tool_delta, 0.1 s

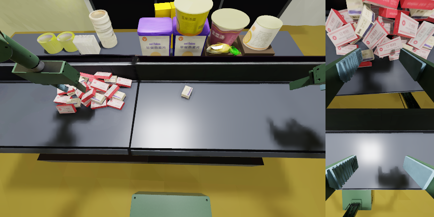R 447 329 248, 1 93 37, 100 0 -3, 86. L -368 420 314, 2 98 18, 100 -1 -6, 70. Base. Head 14 41. Camera 520, -2 89 46, 100 2 0

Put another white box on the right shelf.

R500500500 L477458508503499498499 B500500501 E500500
